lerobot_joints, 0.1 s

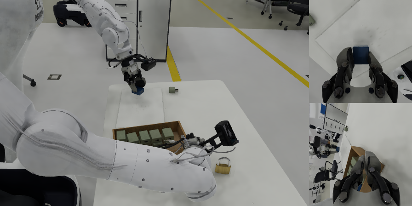R joints -34 -78 75 -32 -19 -39 62, 543 -87 72, 28 88 -39, 38 -48 -79, 0. L joints 2 -22 22 -105 16 4 -29, 378 279 70, 32 -26 -91, -62 -79 0, 38. Camera 344 -656 612, 10 83 -55, 99 -12 0
{"right_j1.pos": -33.6, "right_j2.pos": -78.2, "right_j3.pos": 75.2, "right_j4.pos": -32.3, "right_j5.pos": -19.3, "right_j6.pos": -39.3, "right_j7.pos": 61.8, "right_grip.pos": 0, "left_j1.pos": 1.6, "left_j2.pos": -22.3, "left_j3.pos": 21.7, "left_j4.pos": -105.4, "left_j5.pos": 15.9, "left_j6.pos": 3.8, "left_j7.pos": -28.8, "left_grip.pos": 31}

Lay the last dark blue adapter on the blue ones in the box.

{"right_j1.pos": -33.9, "right_j2.pos": -78.1, "right_j3.pos": 74.9, "right_j4.pos": -32.1, "right_j5.pos": -19.6, "right_j6.pos": -38.8, "right_j7.pos": 62.1, "right_grip.pos": 0, "left_j1.pos": -0.3, "left_j2.pos": -30.3, "left_j3.pos": 20.6, "left_j4.pos": -105.9, "left_j5.pos": 17.3, "left_j6.pos": 3.1, "left_j7.pos": -31.8, "left_grip.pos": 19}
